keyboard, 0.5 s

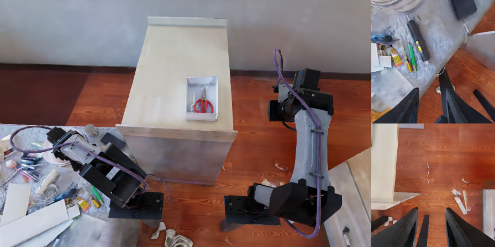R 324 608 425, 3 88 48, 100 -1 -5, 31. L -380 786 308, -12 98 16, 84 1 54, 30. Camera 1071, 0 85 53, 100 0 0

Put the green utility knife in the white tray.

L> a24 f61 s18 q3 x1
